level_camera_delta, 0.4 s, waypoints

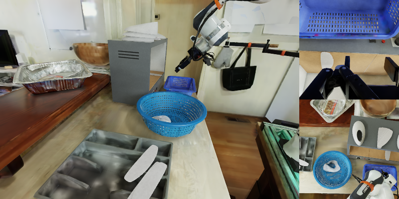R 177 227 886, -63 76 13, -21 -1 -98, 56. Camera 401, 2 44 90, 100 -4 0

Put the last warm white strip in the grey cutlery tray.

R427526601503519507500
